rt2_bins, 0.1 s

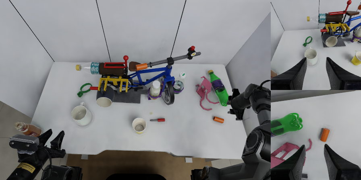R 310 -460 133, 14 -9 -99, -99 7 -15, 38. L 128 292 292, 86 -11 -49, -12 -99 1, 40. Camera 1 -6 850, 49 2 -87, 3 -100 -1

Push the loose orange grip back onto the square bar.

0 125 127 122 131 132 119 155 128 128 128 128 128 128 154
